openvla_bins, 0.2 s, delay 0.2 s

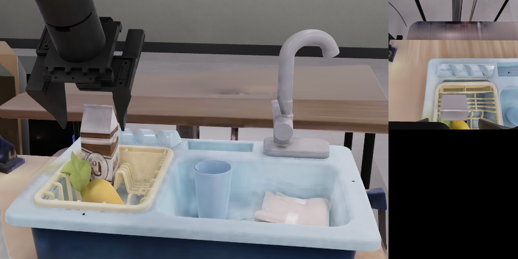R -126 -11 683, 9 57 82, 99 4 -14, 73. Camera 361, 0 -94 -33

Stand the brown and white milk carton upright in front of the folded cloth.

129 132 133 129 129 128 253
